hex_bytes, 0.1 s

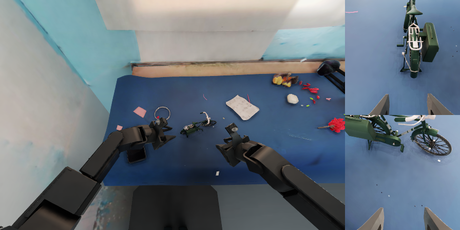R 199 535 176, -36 77 53, 83 0 56, 40. L -3 568 237, 81 49 32, 38 -2 -93, 39. Base. Camera 624, 0 87 50, 100 0 0

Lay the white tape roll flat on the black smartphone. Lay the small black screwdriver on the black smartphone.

7CD87779C82A8037B799A7BD7BC7998057847DF99C800800800
